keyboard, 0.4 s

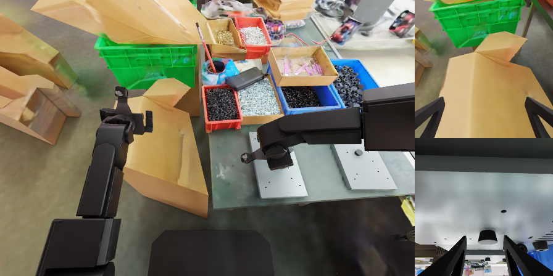R 247 560 251, 47 88 3, -7 0 100, 46. L -243 485 383, -9 55 83, 99 12 3, 99. Base. Camera 593, 1 86 52, 100 -1 0

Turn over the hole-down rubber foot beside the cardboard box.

R> a8 f1 s1 q1
